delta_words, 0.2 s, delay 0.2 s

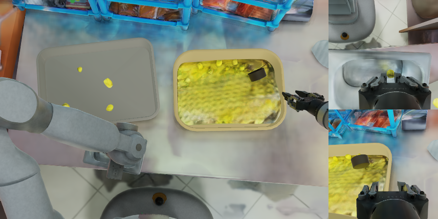R 399 1251 310, -27 81 52, 96 22 16, 46. L -182 1320 137, -27 96 6, -95 -28 15, 18. Camera 1353, 0 98 20, 100 0 0

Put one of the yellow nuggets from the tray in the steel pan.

R right 0 open 1 L up 2 tipaway 0 open 21
